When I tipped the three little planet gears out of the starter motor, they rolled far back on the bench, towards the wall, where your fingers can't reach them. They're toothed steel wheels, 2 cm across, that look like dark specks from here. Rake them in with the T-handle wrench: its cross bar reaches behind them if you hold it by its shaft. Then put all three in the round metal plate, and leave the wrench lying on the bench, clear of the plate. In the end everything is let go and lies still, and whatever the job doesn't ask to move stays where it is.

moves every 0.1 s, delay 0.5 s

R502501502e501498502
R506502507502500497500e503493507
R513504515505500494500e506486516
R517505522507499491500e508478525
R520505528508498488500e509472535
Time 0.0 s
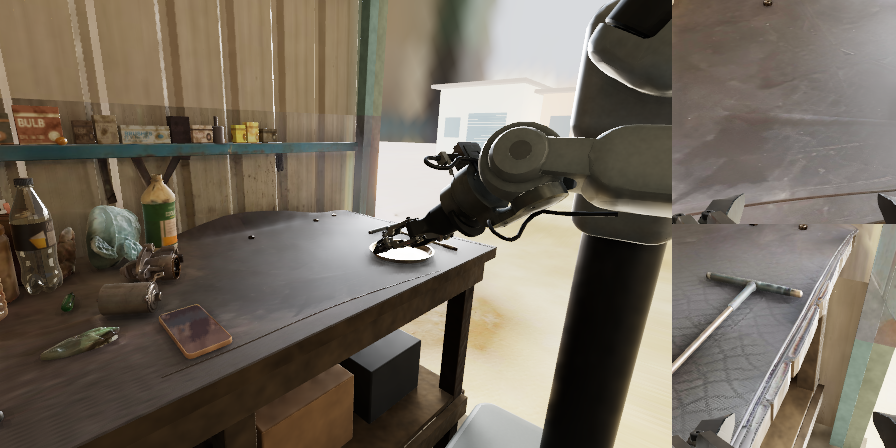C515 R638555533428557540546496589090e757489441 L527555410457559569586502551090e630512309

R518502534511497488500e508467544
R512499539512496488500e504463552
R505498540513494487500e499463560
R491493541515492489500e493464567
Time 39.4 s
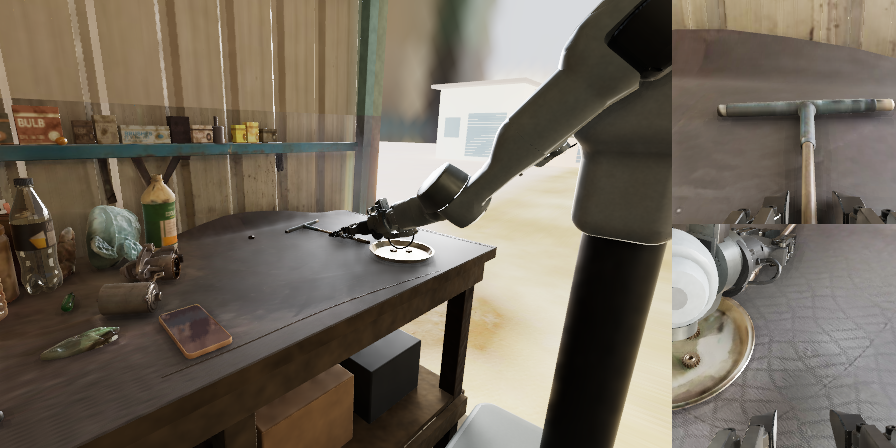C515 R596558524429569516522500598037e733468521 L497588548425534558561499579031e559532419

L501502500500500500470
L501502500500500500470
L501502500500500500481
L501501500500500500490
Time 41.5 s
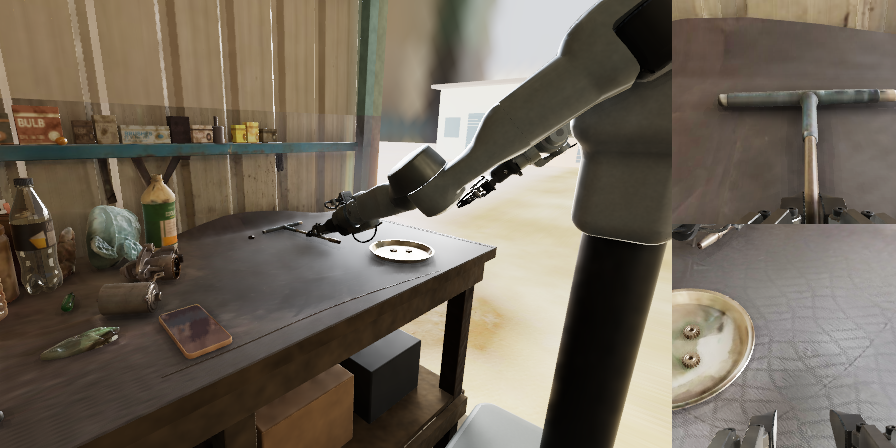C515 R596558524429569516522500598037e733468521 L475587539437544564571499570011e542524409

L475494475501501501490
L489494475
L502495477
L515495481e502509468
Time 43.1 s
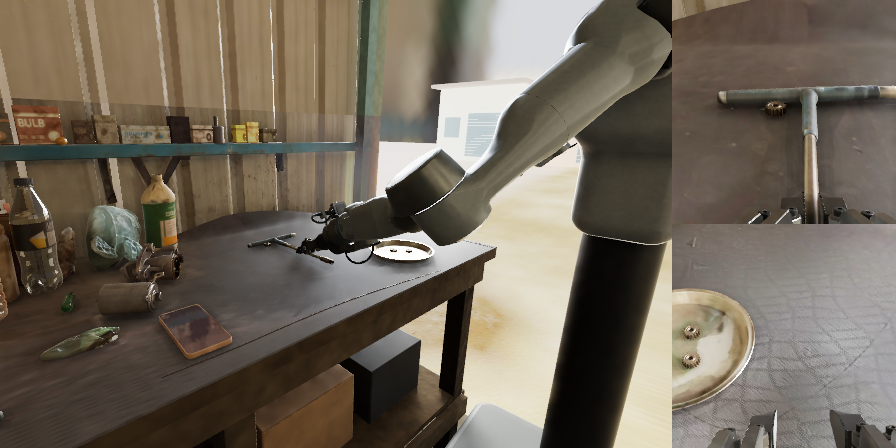C515 R596558524429569516522500598037e733468521 L474588498440545566574500568011e536523366

L522493477
L521493479
L519494481e510497478
L511494499502500501490e509506493
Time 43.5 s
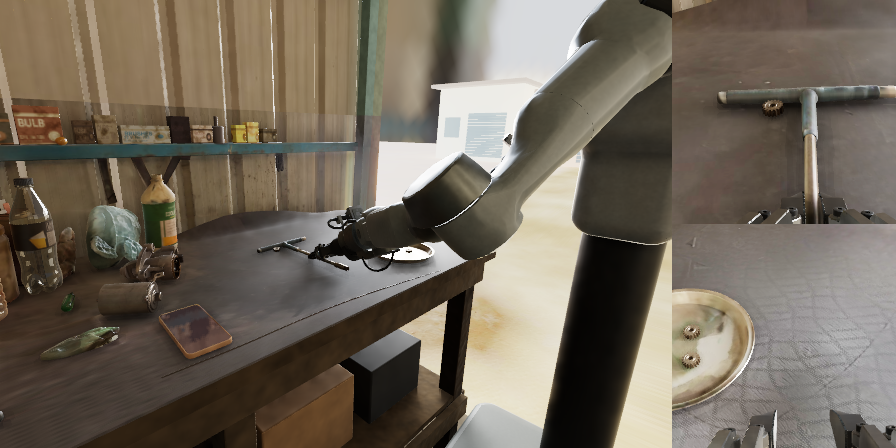C515 R596558524429569516522500598037e733468521 L485588485440545566574500567011e539523352

L502494515503500501490
L500496524505500503490
L498499525506500506490
L499502518505500505490
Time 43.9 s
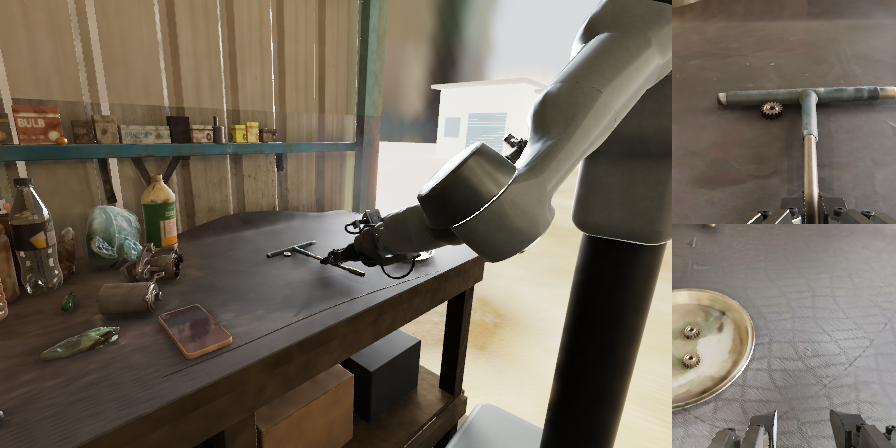C515 R596558524429569516522500598037e733468521 L492587477440545566574500567011e541521345

L497501511505499505490
L496498506503499503528
L498499502501500501528
L498491501501500500523
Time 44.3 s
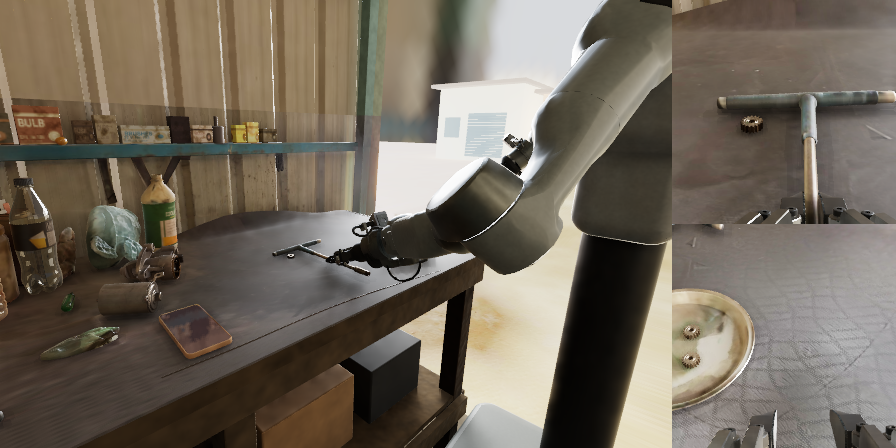C515 R596558524429569516522500598037e733468521 L495587482439540568574499567011e544525346

L498485500500500500506
L493468496
L487455491
L489465495e499492488
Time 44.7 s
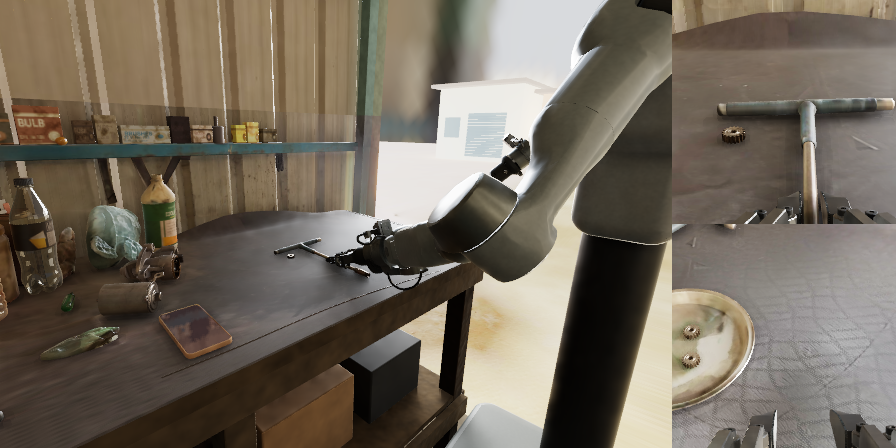C515 R596558524429569516522500598037e733468521 L495588486437534570574499567024e546528350

L497484501e504502497
L502499501
L499498500
L498497501
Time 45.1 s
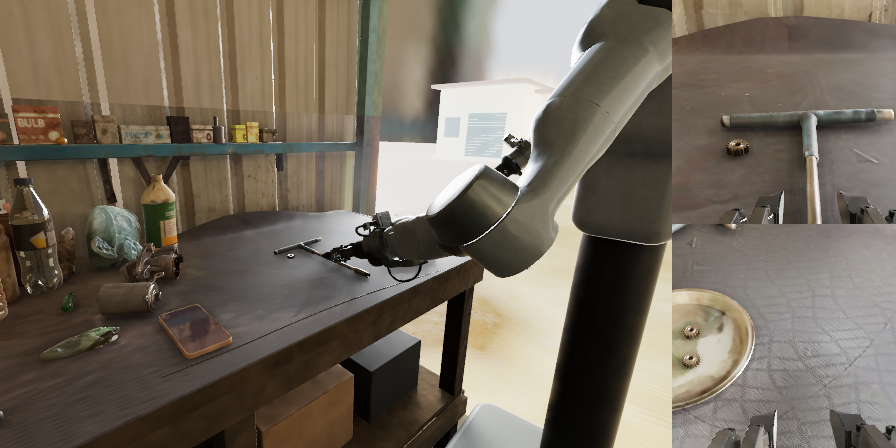C515 R596558524429569516522500598037e733468521 L493579483437535570574499567038e545526347

L499497501
L499498501
L499498501
hold
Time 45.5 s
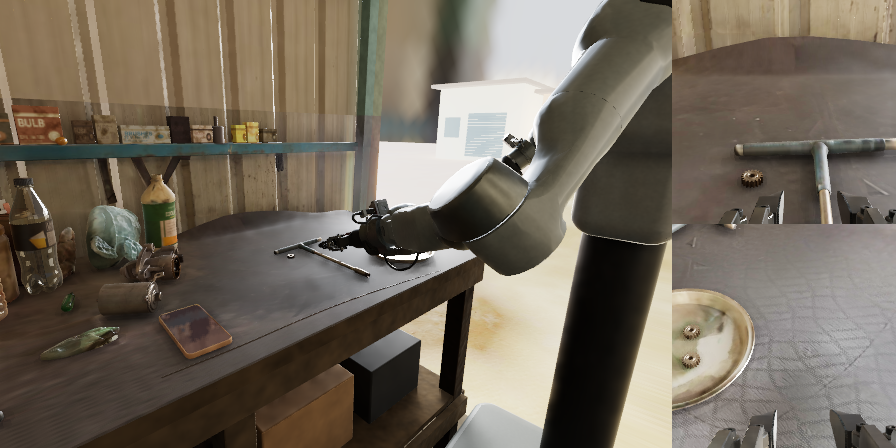C515 R596558524429569516522500598037e733468521 L493576483437534570574499567038e544524344

L495501500499498499500e499501504
L483506500496493496500e496503512
L469510500493488492500e491503523
L464509501491486489500e487501531
L467507503489487487500e485499536
L475503506488489487500e484497538
L481497508490492488500e485494536
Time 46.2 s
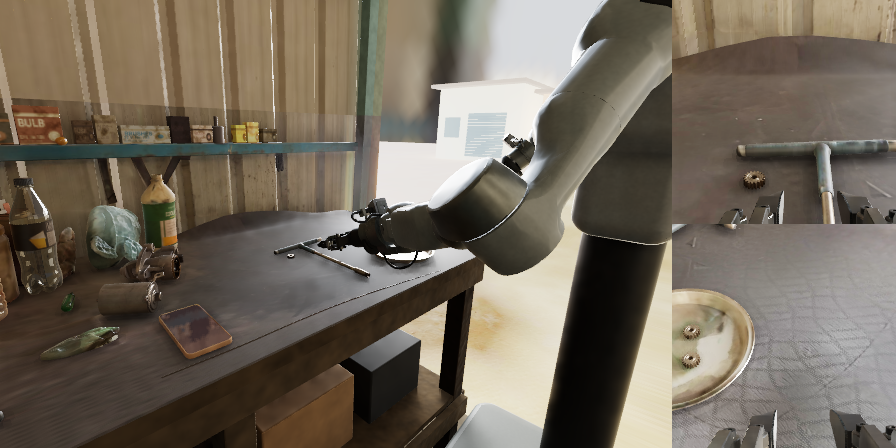C515 R596558524429569516522500598037e733468521 L491577483436537568572499569038e544524346

L489494508492495491500e488494528
L493495504495497495500e493495518
L497498503e497498507
L498501499
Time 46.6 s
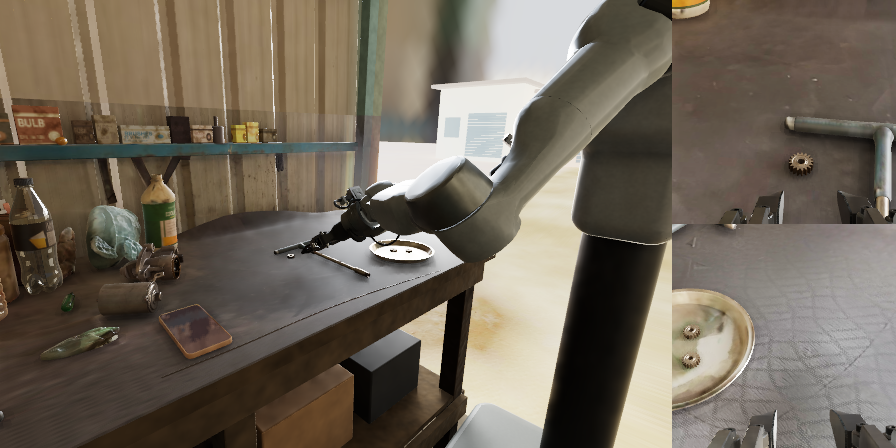C515 R596558524429569516522500598037e733468521 L479581484434558548558499581038e539525358

L500502498
L500502499
hold
hold
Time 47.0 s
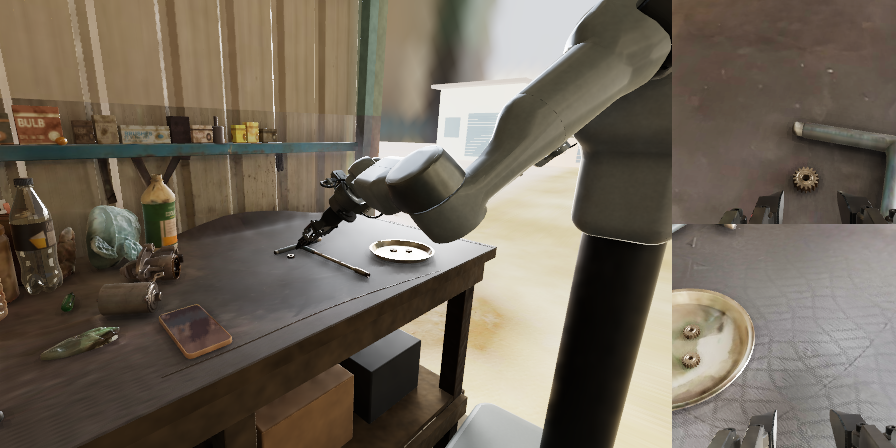C515 R596558524429569516522500598037e733468521 L476579487438569538553500585038e535523369

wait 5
L491504506
L481509512
L480513510499500500500
L483516506e491490513
L491517503e492491508
L494516500
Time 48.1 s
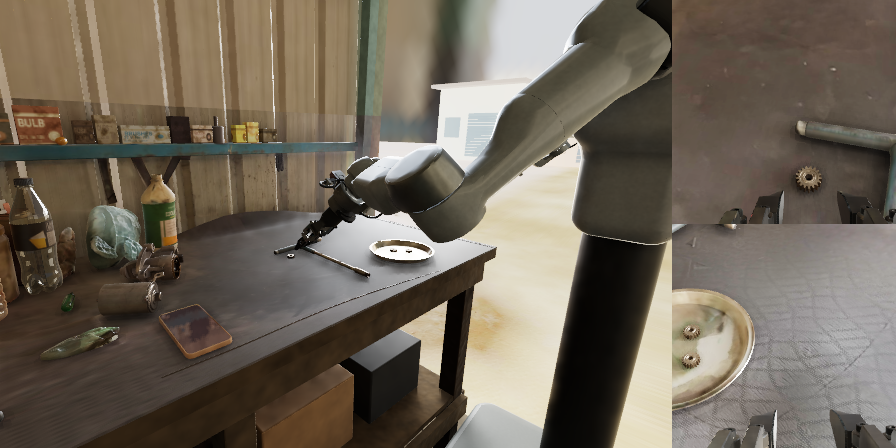C515 R596558524429569516522500598037e733468521 L475580487439569538553500585038e534523370

L499512499
L501506500
L500503500500501499462
L501503499500501499462e495494499
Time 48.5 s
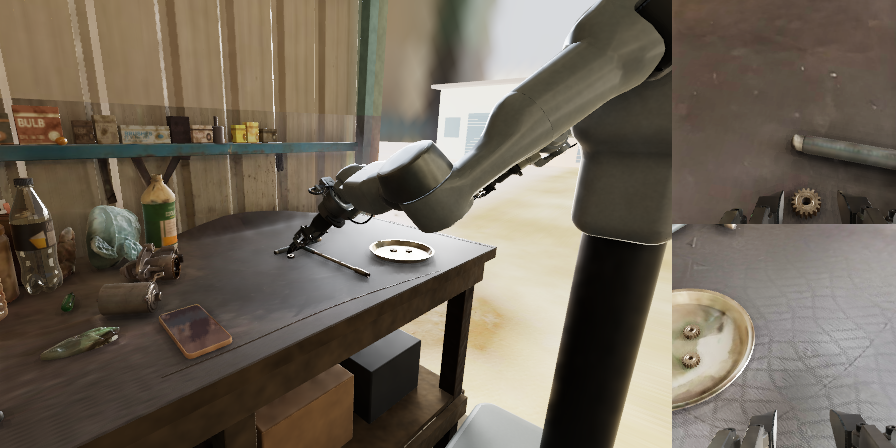C515 R596558524429569516522500598037e733468521 L469585491439569538553500585038e533521375

L500502497500500500475e496494499
L499502497499500501482
L500495499499500500482
L501487499500500499482
